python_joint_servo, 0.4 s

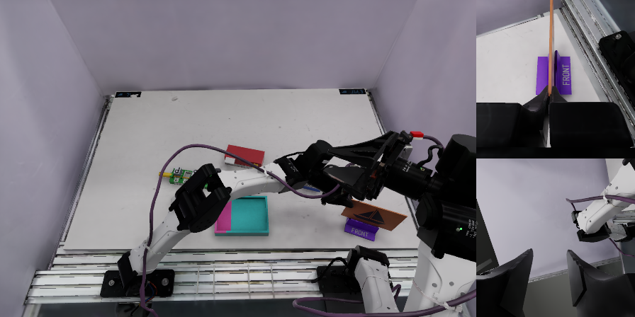R joints -20 39 78 -64 -67 78, 119 -164 441, 64 75 -17, -26 0 -97, 44. L joints -63 139 113 -2 45 21, 184 -308 117, -35 -87 -34, -93 38 0, 3. Camera -172 7 881, 56 1 -83, -2 -100 -2
right.servo_j([-0.345, 0.683, 1.365, -1.117, -1.173, 1.368])
right.gripper.move(0.044)
left.servo_j([-1.099, 2.423, 1.964, -0.040, 0.784, 0.369])
left.gripper.move(0.003)

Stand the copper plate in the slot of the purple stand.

left.servo_j([-1.097, 2.462, 1.939, 0.014, 0.785, 0.374])
left.gripper.move(0.000)
